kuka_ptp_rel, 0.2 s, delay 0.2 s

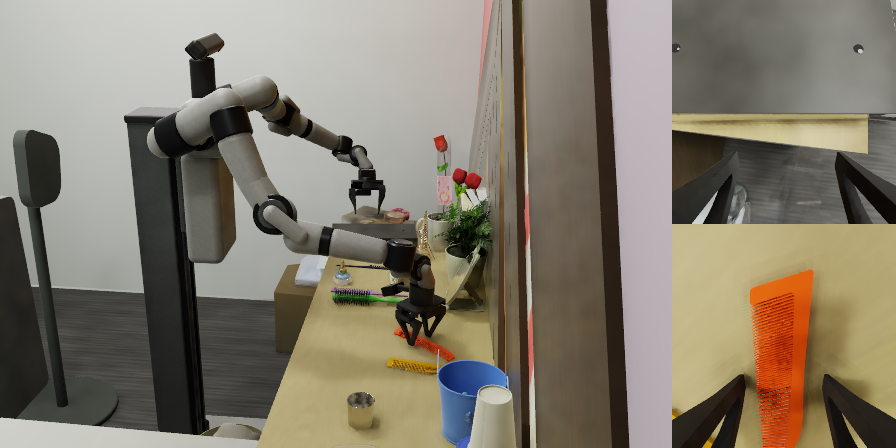R joints -25 14 -3 -62 -78 -51 -78, 527 -229 14, 0 0 -100, 66 75 0, 57. L joints -17 67 -23 -55 22 -42 -83, 359 450 84, 6 -63 -77, -100 -9 0, 69. Camera 497 -1751 841, -10 93 -34, 99 11 0

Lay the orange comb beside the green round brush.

R: PTP_REL {A1 -0.47, A2 -0.09, A3 0.05, A4 1.18, A5 -0.91, A6 -0.25, A7 1.16}
R: GRIP(57.9)
L: GRIP(69.9)
